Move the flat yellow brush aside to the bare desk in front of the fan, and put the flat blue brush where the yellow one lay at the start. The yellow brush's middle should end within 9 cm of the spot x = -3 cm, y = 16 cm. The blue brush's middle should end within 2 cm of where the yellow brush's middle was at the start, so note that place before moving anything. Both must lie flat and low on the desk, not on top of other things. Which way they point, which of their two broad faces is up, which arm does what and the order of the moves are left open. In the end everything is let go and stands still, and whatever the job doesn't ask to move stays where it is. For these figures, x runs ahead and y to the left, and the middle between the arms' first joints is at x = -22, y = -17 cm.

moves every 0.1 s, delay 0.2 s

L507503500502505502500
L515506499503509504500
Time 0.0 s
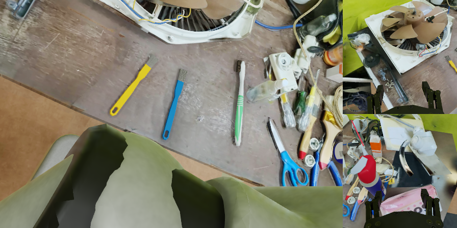C565 R702622257505557582600500494073e637603156 L501626330562558553565501424073e471597217

L526512497505517506500e478483508
L534515496507523508500e470478514
L538521490508528511494
L541523488510531513494
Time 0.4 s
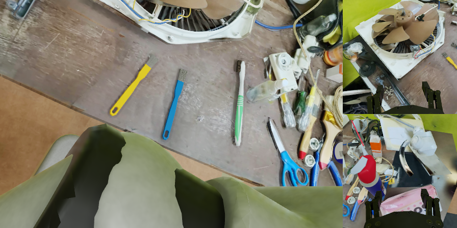C565 R702622257505557582600500494073e637603156 L511629330568559544546513412073e465594221

L540522486510532513493e473480535
L539520486510533512500e473477542
L534523482509533513495
L532521482510532513500
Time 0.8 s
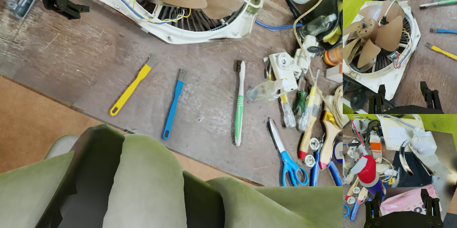C565 R702622257505557582600500494073e637603156 L527637325571567522499532405065e456587233

L530519482511533512495
L529518482511533512500e490477553
L526518482510532512495e494475556
L522518480510533513500
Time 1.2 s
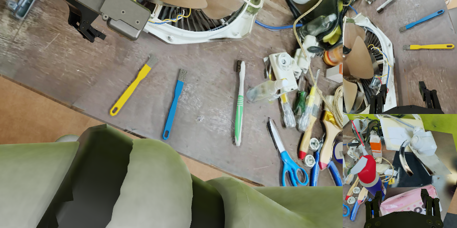C565 R702622257505557582600500494073e637603156 L539646318563578502451541423060e451580252

L521516481511533513495
L520514482511533512500
L519513483511534512495
L520512485511533511500
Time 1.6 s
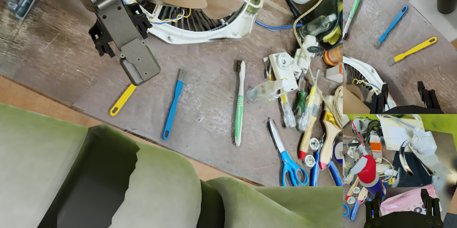C565 R702622257505557582600500494073e637603156 L546654310543589489415536461055e453577270

L520509487510530509495e525522523
L517509488510528509500e523515523
L511508491509526509495
L511507490507524508500
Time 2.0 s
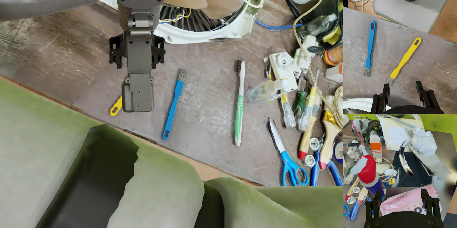C565 R702622257505557582600500494073e637603156 L551659305522597489403523507049e462585280

L508506494508522507500
L506506496508522507500
L504504497506519507500e516483531
L502503499505516506500e515483528
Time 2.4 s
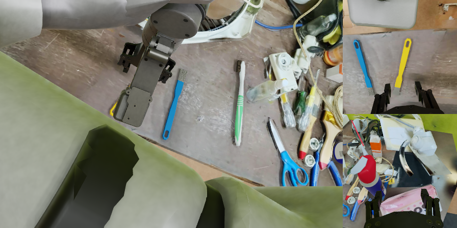C565 R702622257505557582600500494073e637603156 L554663302508600494409509540046e470586288

L500502502505512505500
L499501502504508504500
L501500500501504501500
hold
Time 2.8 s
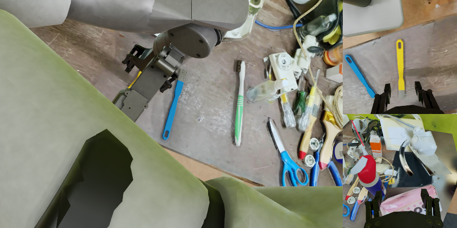C565 R702622257505557582600500494073e637603156 L554664301500600499417500556046e474582296

hold
hold
hold
hold
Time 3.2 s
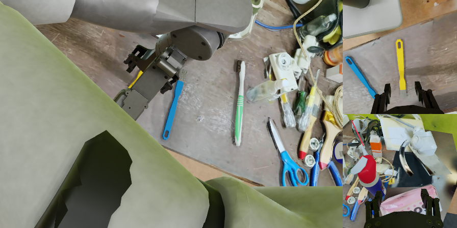C565 R702622257505557582600500494073e637603156 L554663301500600500418501557046e475582297

hold
L499506499501500500489
L499512498501500500489
L498513496499499501493
L499513496499499501490e504495507
L500513497499500500491e504492508
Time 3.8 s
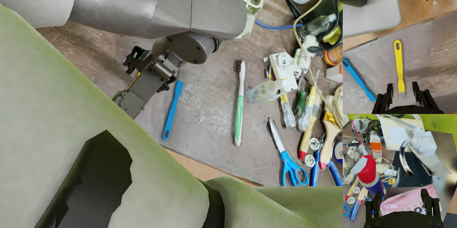C565 R702622257505557582600500494073e637603156 L554667301500600501418500557036e475582297

L498511499500500500493
L498508500
L499508499
L500509499e504497505
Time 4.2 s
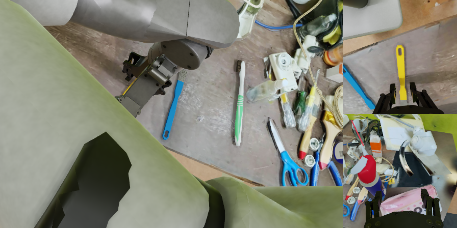C565 R702622257505557582600500494073e637603156 L554671300500600500417500556027e476581298

L501506498e505494507
L501503501
L501503500
L501503499500500500489
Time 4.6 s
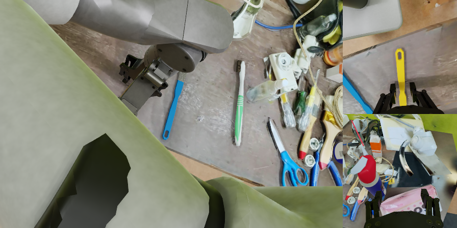C565 R702622257505557582600500494073e637603156 L553673300500600500417500556027e477580299

L501503499500500500489
L501503499500500500486e504495505
L501502498500500500491e504494507
L501500500500501500485
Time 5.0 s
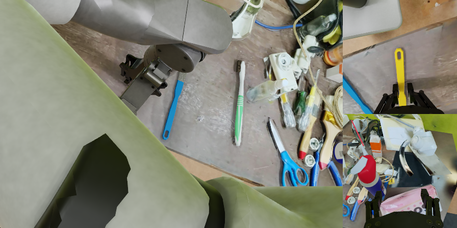C565 R702622257505557582600500494073e637603156 L553675300500600500417500556015e477579300

L501500499500500500487
L501500499500500500488
L501500499500500500488
L501500498
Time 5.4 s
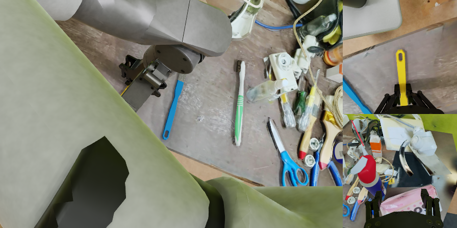C565 R702622257505557582600500494073e637603156 L553675300500600500417500556012e478578301

L501496499
L501492499
L500488500
L497486501
L497487502
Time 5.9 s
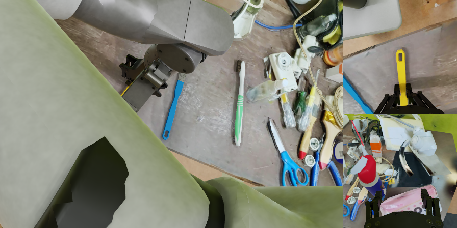C565 R702622257505557582600500494073e637603156 L553672300499600500417500556012e477577301

L499493501e499490504
L501497500e501493504
hold
hold
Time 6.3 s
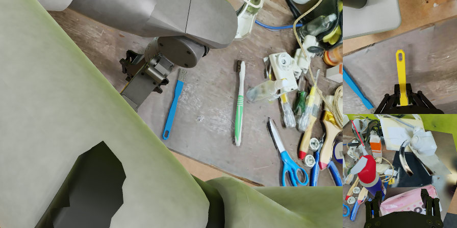C565 R702622257505557582600500494073e637603156 L552669301500600500417499556012e476574302

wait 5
L491498503
L482497506
L470497511500499500490
L463498513500498500490
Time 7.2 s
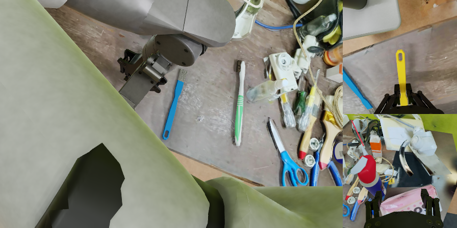C565 R702622257505557582600500494073e637603156 L549668301500600500417500556012e473571300

L458503515
L458508514500498500490
L465510510
L473510508
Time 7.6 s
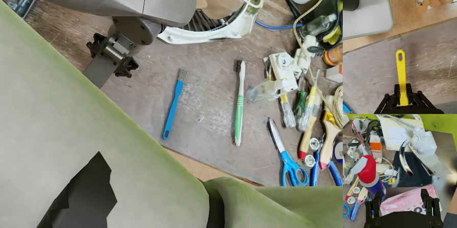C565 R702622257505557582600500494073e637603156 L534669307501600500416501555012e464565295

L487510503
L494510501
L499508499
L500505499
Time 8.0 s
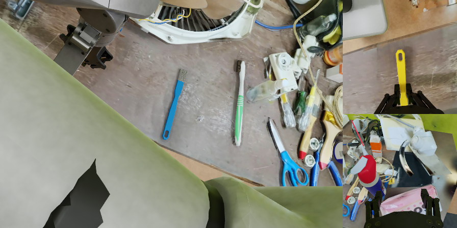C565 R702622257505557582600500494073e637603156 L527673309500600500415500553012e461562292

L500503500500499500514
L500501500500499500508
L500501499500500501506
hold
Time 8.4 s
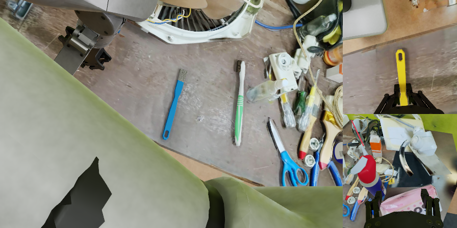C565 R702622257505557582600500494073e637603156 L527673309500600500415500553020e461563292

L502501499
hold
hold
hold
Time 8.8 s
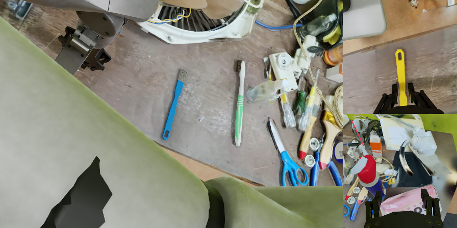C565 R702622257505557582600500494073e637603156 L527674309500600500415499553020e461563293

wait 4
L500495500
L500491500
L508487498500499499515
L516485496500497499515
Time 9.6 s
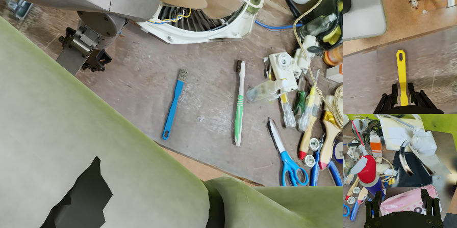C565 R702622257505557582600500494073e637603156 L527672308499600500415499553020e462563293

L533484491501495499511
L546484487501494499500
L553489483500494499500
L552494485501493499500
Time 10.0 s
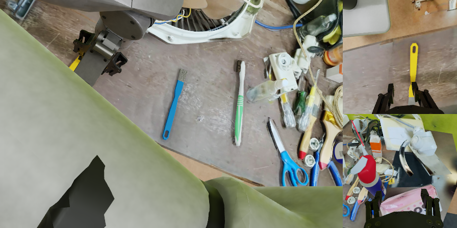C565 R702622257505557582600500494073e637603156 L538667305499600499411499546035e466566296

L552497484501493498500
L550498484500493499500
L550499483500492499500
L550500484500492499500
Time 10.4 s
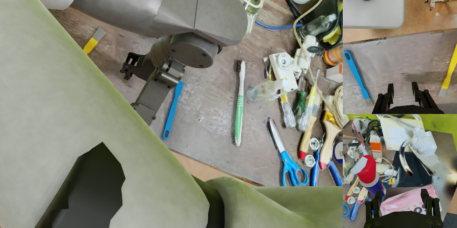C565 R702622257505557582600500494073e637603156 L558665298499600500407499536035e481576303

L539500487499494499500e541504515
L528499493500497500500e533496513
L513499500
L505499501
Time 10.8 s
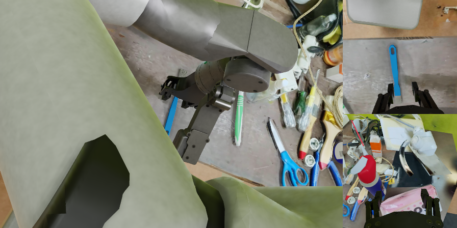C565 R702622257505557582600500494073e637603156 L574665292500600499404500527035e495581308

hold
hold
hold
hold
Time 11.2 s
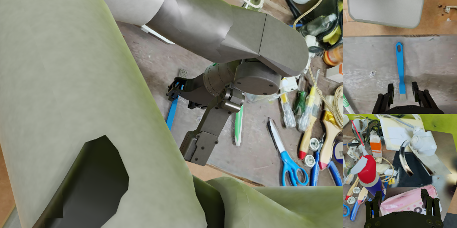C565 R702622257505557582600500494073e637603156 L575666293500600500404500527035e498581309

L500506500500500500495
L500511499500500500495
L500509498
L500509498500500500495e508489507
L501510499e510486510
L499509503
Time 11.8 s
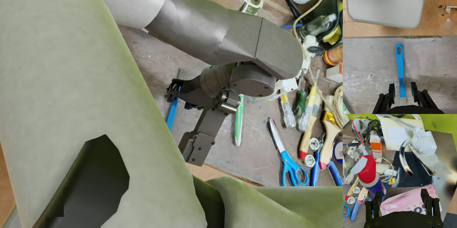C565 R702622257505557582600500494073e637603156 L575669292500600499403501526030e499580310

L500508501
L501508500e508492505
L500506499e509489507
L500503503
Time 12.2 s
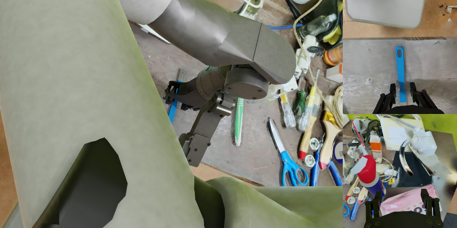C565 R702622257505557582600500494073e637603156 L575673292500600499403500526027e502577312

L500503501
L501503500500500500489
L501503499500500500489e508491505
L501503499500500500486e509488506
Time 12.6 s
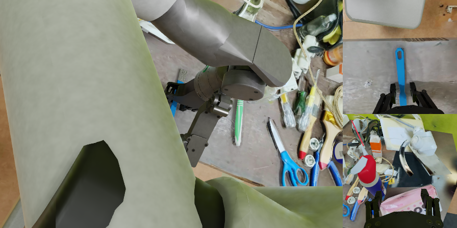C565 R702622257505557582600500494073e637603156 L575674292500600499403500526021e504574313

L500501502501501500491
L500500501501500499485
L500500500500500499488
L500500500500500500488
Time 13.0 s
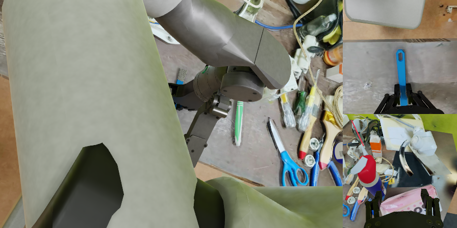C565 R702622257505557582600500494073e637603156 L575674292500600500403500526012e506572314

L500500500500500500488
hold
L501496500
L501492500
L498488500e501485505
L496486501e499481506
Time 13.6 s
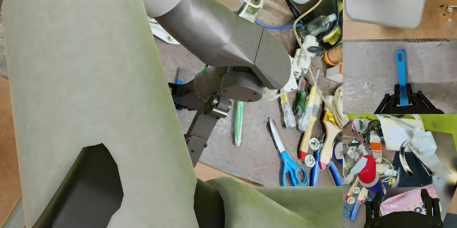C565 R702622257505557582600500494073e637603156 L575673292500600500403500526012e506571315

L496488504
L498493502
L499498499
hold
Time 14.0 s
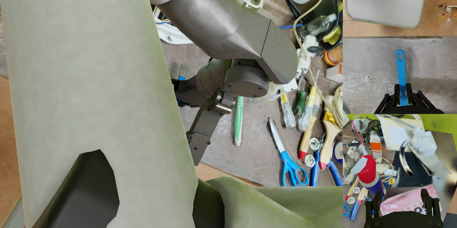C565 R702622257505557582600500494073e637603156 L574669293500600500403500526012e505567316

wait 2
L489498503500506500490
L478496507500511500490
L463499514500517500490
L455503517500521500490
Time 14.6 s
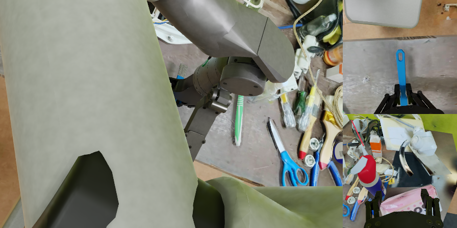C565 R702622257505557582600500494073e637603156 L569668294500600500406500534012e500564315

L460508515500516501490
L472510510500511501490
L486510505500506500490
L494509503
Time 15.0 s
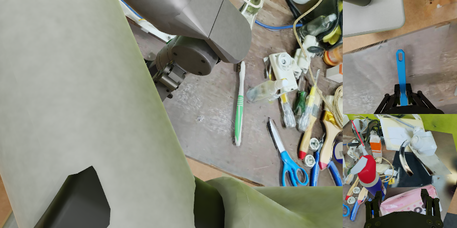C565 R702622257505557582600500494073e637603156 L555671299500600500417500556012e490560313

L499506501
L500505500
L501502500500500500514
L500500500500500500508
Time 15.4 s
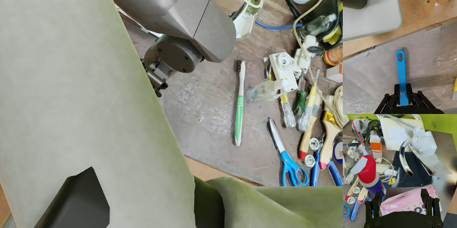C565 R702622257505557582600500494073e637603156 L553674300500600500418500557012e489560313

L500500500500500500506
hold
hold
hold
